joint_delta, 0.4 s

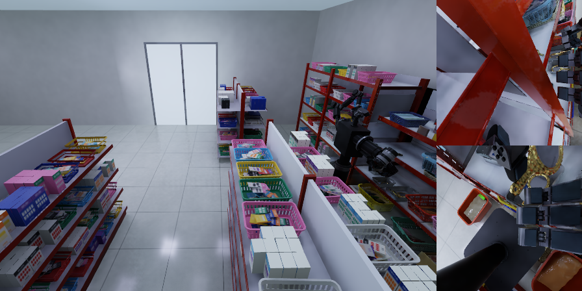R joints 136 -113 -131 -60 141 -122 -84, 341 -32 207, -25 66 -71, 10 75 66, 11, tips -111 -70 127, -97 -96 122, -64 -102 118, -42 -121 111. L joints 85 -34 41 82 11 124 108, 289 513 598, 94 1 -34, -9 -95 -30, 114, tips -112 41 144, -161 175 130, -136 196 130, -109 215 121. Camera -1216 -2143 1437, -9 90 -43, 100 10 0

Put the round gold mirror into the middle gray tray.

R502482588594632494684499t500500500m500500500r500500500 Lt500500500i501499500m500500500r500499500
